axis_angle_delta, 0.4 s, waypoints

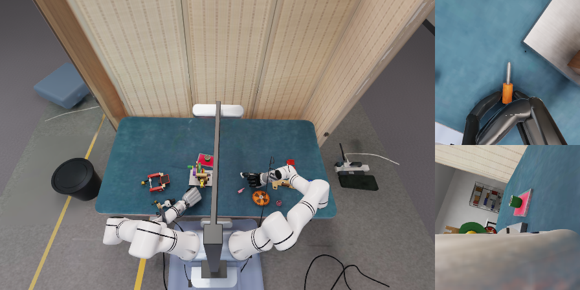R 416 -175 85, 58 81 -8, 21 -25 -95, 33, tips -25 95 123, -43 121 147, -35 73 84, -48 74 69, -61 80 56. L 310 132 8, 8 -4 -100, 52 -85 8, 19, tips 26 93 112, 52 114 136, 44 73 82, 57 75 69, 70 80 55. Camera -156 -2 1303, 54 -1 -84, -1 -100 1

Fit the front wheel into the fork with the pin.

right position: 0.0 0.0 0.0; rotation: -0.31 -0.83 0.47 0.1; gripper: 0.0; thumb: 0.0 -0.1 0.1; index: 0.0 0.0 0.0
left position: 0.3 0.0 -0.2; rotation: -0.91 -0.19 0.36 0.4; gripper: 0.0; thumb: -0.1 0.1 -0.2; index: 0.0 -0.3 -0.1
